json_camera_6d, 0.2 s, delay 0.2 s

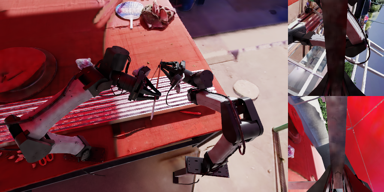R 80 -135 671, -92 -37 -12, 34 -62 -71, 16. L 44 -3 540, 91 38 14, 36 -61 -71, 16. Camera 839, 2 -50 -87
{"right": {"position": [0.080, -0.135, 0.671], "rotation": [-0.191, 0.695, -0.693, 0.338, -0.616, -0.711], "gripper": 0.016}, "left": {"position": [0.044, -0.003, 0.540], "rotation": [0.189, -0.697, 0.692, 0.359, -0.607, -0.709], "gripper": 0.016}}

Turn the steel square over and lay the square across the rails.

{"right": {"position": [0.081, -0.135, 0.671], "rotation": [-0.198, 0.694, -0.692, 0.340, -0.614, -0.713], "gripper": 0.054}, "left": {"position": [0.044, -0.003, 0.543], "rotation": [0.178, -0.696, 0.695, 0.367, -0.609, -0.704], "gripper": 0.000}}
